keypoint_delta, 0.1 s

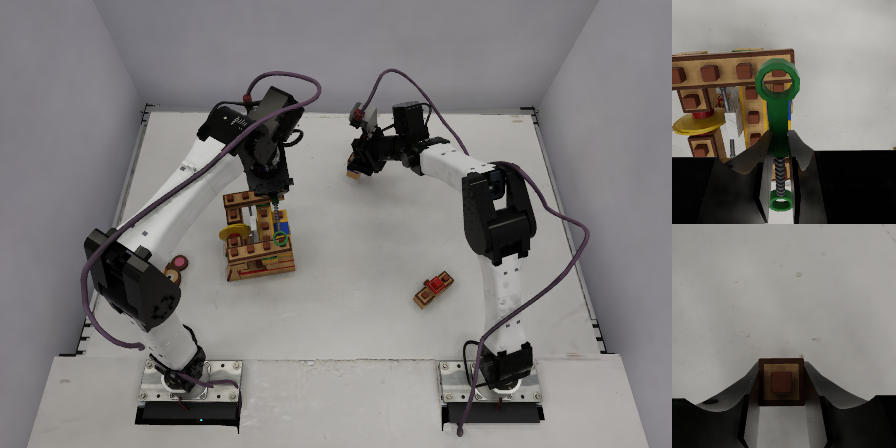R 57 879 676, -78 50 37, 43 1 90, 31. L -115 725 485, -3 90 43, 98 -5 17, 13. Camera 965, 1 87 49, 100 -1 0

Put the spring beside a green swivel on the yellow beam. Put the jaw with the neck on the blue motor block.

R500500500514501528487500471 L504515502483498502509497506
